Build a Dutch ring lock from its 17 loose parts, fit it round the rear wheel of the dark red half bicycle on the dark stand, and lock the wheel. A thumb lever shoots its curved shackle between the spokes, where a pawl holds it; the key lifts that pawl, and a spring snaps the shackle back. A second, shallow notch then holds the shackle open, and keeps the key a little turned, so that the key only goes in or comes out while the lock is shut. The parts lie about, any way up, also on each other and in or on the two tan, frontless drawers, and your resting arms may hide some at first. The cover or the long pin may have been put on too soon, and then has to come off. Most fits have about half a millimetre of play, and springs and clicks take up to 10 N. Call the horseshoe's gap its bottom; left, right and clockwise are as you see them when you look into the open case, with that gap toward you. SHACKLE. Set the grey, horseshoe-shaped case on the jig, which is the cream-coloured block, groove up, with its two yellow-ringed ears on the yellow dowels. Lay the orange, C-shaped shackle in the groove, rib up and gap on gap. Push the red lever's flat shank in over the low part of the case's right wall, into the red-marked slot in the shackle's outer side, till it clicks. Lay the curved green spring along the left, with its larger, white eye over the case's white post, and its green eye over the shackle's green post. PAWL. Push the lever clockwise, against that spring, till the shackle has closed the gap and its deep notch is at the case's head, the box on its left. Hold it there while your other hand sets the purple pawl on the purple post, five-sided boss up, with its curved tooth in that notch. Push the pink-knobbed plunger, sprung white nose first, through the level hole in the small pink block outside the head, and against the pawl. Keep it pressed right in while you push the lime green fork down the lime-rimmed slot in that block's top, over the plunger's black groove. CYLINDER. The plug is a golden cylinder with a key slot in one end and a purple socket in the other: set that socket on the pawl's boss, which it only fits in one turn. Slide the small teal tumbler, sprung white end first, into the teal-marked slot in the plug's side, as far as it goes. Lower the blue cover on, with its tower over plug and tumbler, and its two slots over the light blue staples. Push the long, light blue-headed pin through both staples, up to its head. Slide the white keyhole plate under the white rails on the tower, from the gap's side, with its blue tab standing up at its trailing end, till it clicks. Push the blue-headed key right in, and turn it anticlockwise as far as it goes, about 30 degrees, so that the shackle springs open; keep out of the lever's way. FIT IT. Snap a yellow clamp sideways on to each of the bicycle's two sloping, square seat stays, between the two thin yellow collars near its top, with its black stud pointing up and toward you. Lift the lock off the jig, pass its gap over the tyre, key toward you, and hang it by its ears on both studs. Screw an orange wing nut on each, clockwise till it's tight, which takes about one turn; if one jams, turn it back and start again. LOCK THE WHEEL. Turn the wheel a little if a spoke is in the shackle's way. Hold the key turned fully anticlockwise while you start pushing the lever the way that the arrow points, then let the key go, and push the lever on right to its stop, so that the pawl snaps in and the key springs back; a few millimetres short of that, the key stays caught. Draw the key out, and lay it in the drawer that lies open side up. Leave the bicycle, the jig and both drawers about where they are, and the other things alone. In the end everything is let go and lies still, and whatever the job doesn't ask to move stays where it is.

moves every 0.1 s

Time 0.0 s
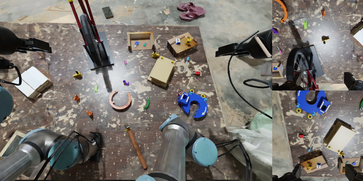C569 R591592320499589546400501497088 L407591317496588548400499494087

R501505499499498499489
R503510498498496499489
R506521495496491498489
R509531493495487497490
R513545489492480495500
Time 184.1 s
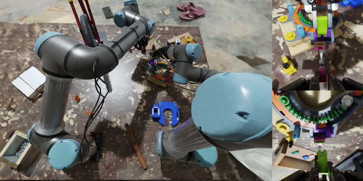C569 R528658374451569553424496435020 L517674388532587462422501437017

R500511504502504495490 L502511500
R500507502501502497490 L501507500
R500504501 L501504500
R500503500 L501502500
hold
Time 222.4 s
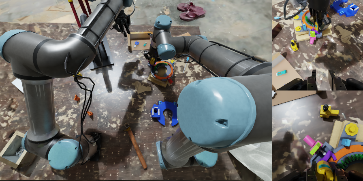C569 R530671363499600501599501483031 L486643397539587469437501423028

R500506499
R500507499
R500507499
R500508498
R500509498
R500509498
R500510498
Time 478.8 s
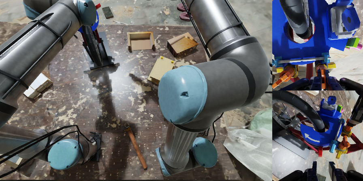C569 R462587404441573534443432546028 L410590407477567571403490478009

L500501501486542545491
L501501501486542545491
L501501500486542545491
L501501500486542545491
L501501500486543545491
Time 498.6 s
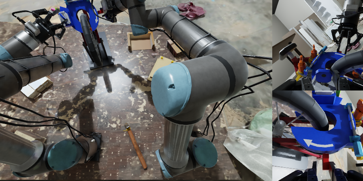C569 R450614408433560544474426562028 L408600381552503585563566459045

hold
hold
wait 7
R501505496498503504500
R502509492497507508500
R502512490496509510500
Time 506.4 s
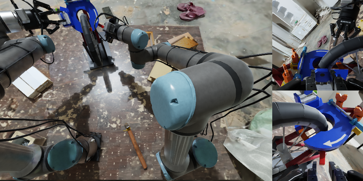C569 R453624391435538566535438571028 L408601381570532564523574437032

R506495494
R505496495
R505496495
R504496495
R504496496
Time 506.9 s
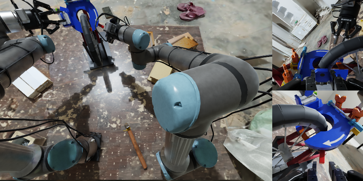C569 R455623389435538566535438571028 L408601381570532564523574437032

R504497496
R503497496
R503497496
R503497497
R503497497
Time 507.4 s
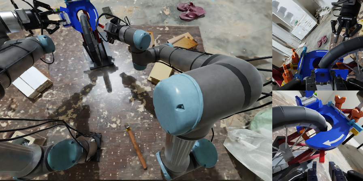C569 R456623388435538566535438571028 L408601381570532564523574437032

R503497497
R503497497
R503497496
R503497496
R503497497
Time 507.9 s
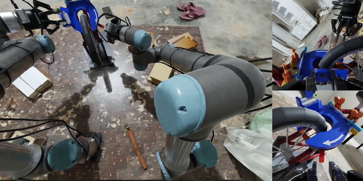C569 R457622387435538566535438571028 L408602381570532564523574437032

R503497498
R502498498
R501498499
hold
hold
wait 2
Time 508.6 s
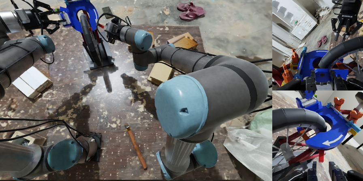C569 R457622387434537566535438570028 L408602381570532564523574437032

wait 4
L499499500
hold
L499498500500499499490
L499498499500501500490
L499498498499502502490
L499498498500501501490
L500498498500499499490
L500498498501499499490
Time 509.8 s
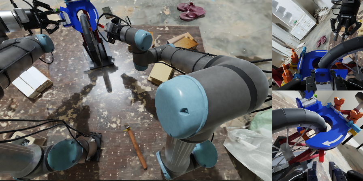C569 R457622387434538566535438570028 L408601380570533563522574436032

L501497499
L501497499500500500490
L500497499500501501490
L500497499
L500497499
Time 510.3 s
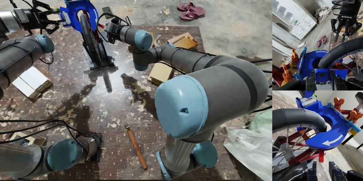C569 R457622387434538566535438570028 L408601380570533563523574436032

L500498499
L500498499
L500498500
L500498500
L500498500
L500498500
L500498500
L500498500
L500498500
L500498500
L500498500
L500497500
L501497501501499499490
L501496500
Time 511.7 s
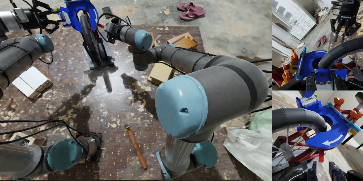C569 R457622387434538566535438570028 L408601380570533563522574436032

L501496500501498498490
L501497500501499499490
L501497499500500500490
L501498499
L501497499
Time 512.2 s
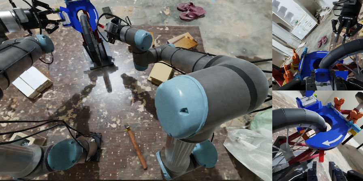C569 R457622387434538566535438570028 L408600380570532564524573436032

L501497499
L501497499
L501497500
L501497500
L500498500
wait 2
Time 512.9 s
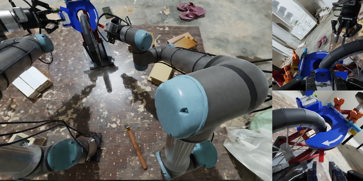C569 R457622387434538566535438570028 L409600379570533563523574436032

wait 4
L501499498
L502497495
L503495493
L503494491
L504493489
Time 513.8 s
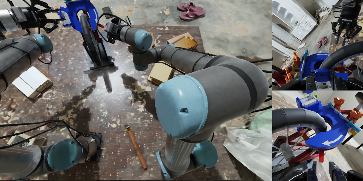C569 R457622387434538566535438570028 L409598378570532564523574437032

L504492488
L505490486
L505488485
L505489486
L503493490
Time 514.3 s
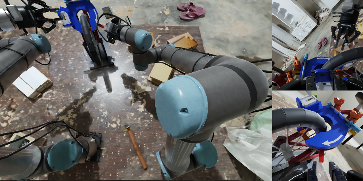C569 R457622387434538566535438570028 L410594374570532563523574437032

L502496493
L501499496
L501501498
L501502499
L500502499
L500502500
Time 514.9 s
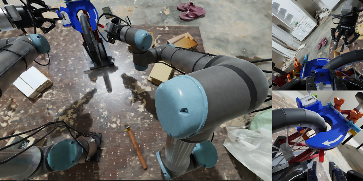C569 R457622387434538566535438570028 L411593373570532563523574437032

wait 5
R507500498 L505496498
R513500497500502500500 L510492496499501500490
R527500494500504500500 L521482492498503501490
R539499491500506500500 L530473489496504502490
R557499487500509500500 L540469487494505503490
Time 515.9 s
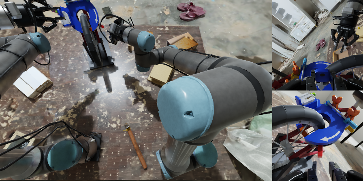C569 R462622386436538567537438570028 L415590372571534561522572434032

R572499483500512500500 L547466487493506505490
R586500480500514500500 L552472488491506506490
R596500478500516500500 L555479490489506507490
R602500476500517500500 L557490493487505509490
R606500475500517500500 L558499496485505511490
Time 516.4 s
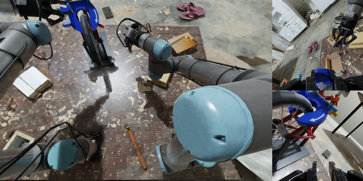C569 R488622381447538576547438564028 L431584369572545553513566426032

R607500474500518500500 L560512500483504515490
R608500474500518500500 L561522503481503518490
R607500473500518500500 L561537508480502523490
R607500473500518500500 L561548512479502527490
R607500473501517500500 L562562517479501533490
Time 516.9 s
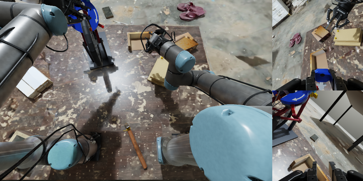C569 R521622374462538584558439554028 L449592371562568539500551414032

R607500473501517500500 L562572522479501537490
R608500474501517499500 L563577528482501542490
R608500474500517499500 L563579532485502545490
R607500474500518499500 L563576538490504545490
R607501473500518500500 L563572542494505544490
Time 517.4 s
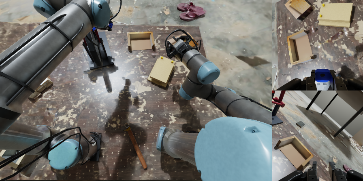C569 R554622367478537590566438542028 L467615380528593523481529406032

R607501473500518500500 L562569548498507540490
R607501473500517500500 L562567552500508537490
R603501474500517500500 L563566556502510534490
R600500475500516500500 L565565558503511532490
R588500478500514500500 L566565559504513529490
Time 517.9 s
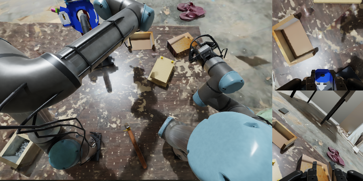C569 R585622360494537593573439529028 L486636396492597521464517408032

R577500480500512500500 L567565560504514527490
R559500485500510500500 L565568560504515524490
R545500488500507500500 L562571559503515522490
R529500492500505499500 L554574557503514520490
R517500495 L548577555502513518490
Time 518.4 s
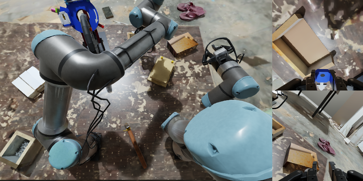C569 R603622356504537593576439522028 L504656414472592527448509415032

R509501497 L538575548501512515490
R504501499 L530573542501510512490
L521567531500508509490
L515563522500506506490
L509555514500504504490
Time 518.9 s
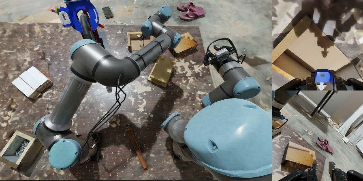C569 R605622355505537593576438521028 L512677426463588530439502421032

L505549508
L503539505
L502530503
L501524501
L500520500
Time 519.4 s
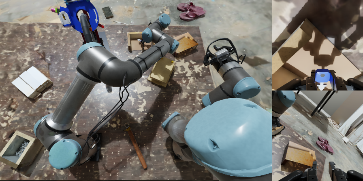C569 R605622355505537593575438521028 L513688427463587531438501422032

L500514500
L500510500
L500506500
L500504500
L500502500
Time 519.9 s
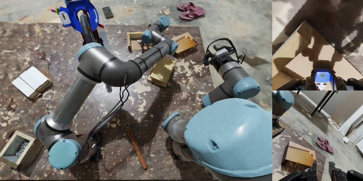C569 R604622355505537593575438521028 L513691427463587531438501422032

hold
hold
hold
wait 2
L500500500500500500516
L500500500500499500516
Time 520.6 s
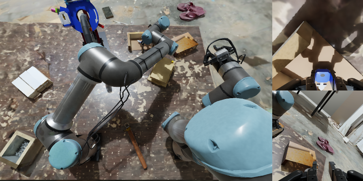C569 R604622355505537593576438521028 L513691427463587531438501422032

L500500500500500500516
L500500500500499500516
L500499500501500499512
hold
hold
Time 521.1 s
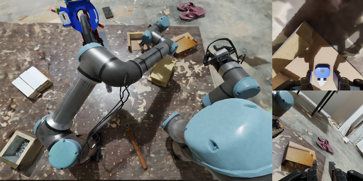C569 R604622355505537593576438521028 L513692427463587531438501422048

hold
L501497501
L500498500
hold
hold
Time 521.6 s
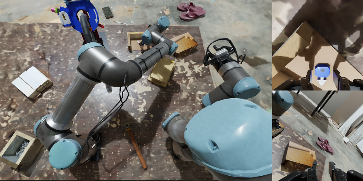C569 R604622355505537593576438521028 L513691427463587532438502422048

L502495499
L504490497
L507479494
L511469492
L513459490
L514453488
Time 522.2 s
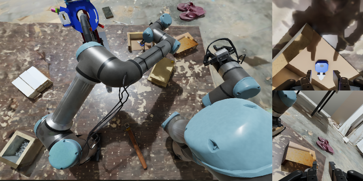C569 R604622355505537593576438521028 L515684425463587532438502422048

L515445487
L515439487
L515438487
L514440488
L511450490
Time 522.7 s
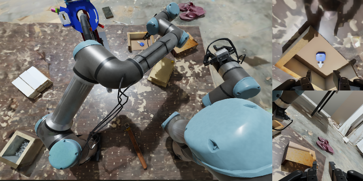C569 R604622355505537593576438521028 L520667422463587532438502422048

L509460492
L506473495
L504484497
L502491499
L501496500
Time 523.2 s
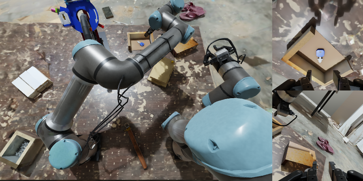C569 R604622355505537593576438521028 L521659420463587532438502422048

L501498500
hold
hold
hold
hold
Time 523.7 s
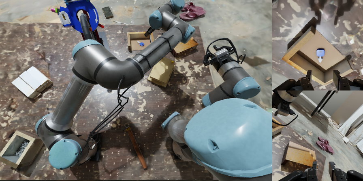C569 R604622355505537593576438521028 L522659420463587532438502422048

hold
hold
hold
hold
hold
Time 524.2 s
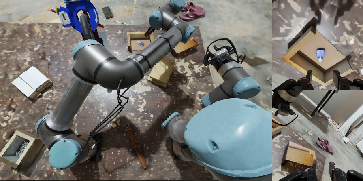C569 R604622355505537593576438521028 L522659420463587532438502422048

hold
hold
hold
hold
hold
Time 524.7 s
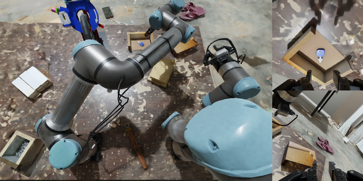C569 R604622355505537593576438521028 L522659420463587532438502422048

done
